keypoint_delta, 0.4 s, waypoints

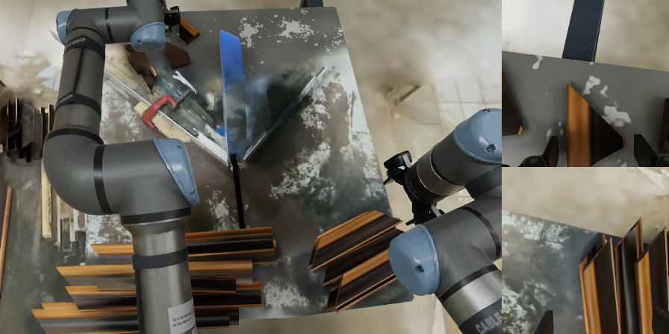R 334 746 223, 0 100 0, 37 0 -93, 87. L -226 919 783, -7 95 30, 98 0 22, 70. Camera 939, 5 93 37, 100 -5 0

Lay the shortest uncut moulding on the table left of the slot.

R398523485512501490488501509 L480430428521503495486503493
